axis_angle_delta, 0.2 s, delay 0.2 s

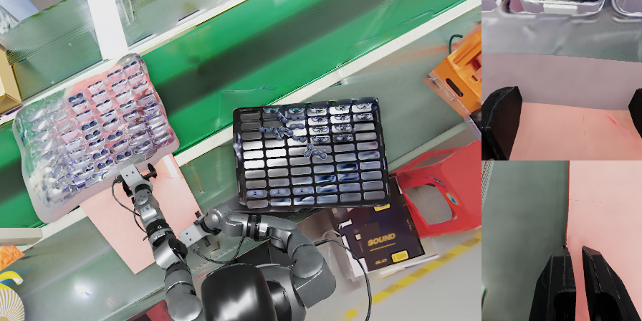R 180 140 21, -14 66 -74, 96 26 4, 9. L 441 253 12, 79 17 -60, 20 -98 -2, 79. Camera 146 -50 1084, 20 -3 -98, -32 -95 -4

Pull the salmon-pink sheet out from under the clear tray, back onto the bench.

right position: -3.0 -1.3 -0.3; rotation: -0.43 0.75 0.51 2.5; gripper: 0.0
left position: 0.2 0.2 0.4; rotation: 0.48 -0.87 0.15 1.2; gripper: 8.0
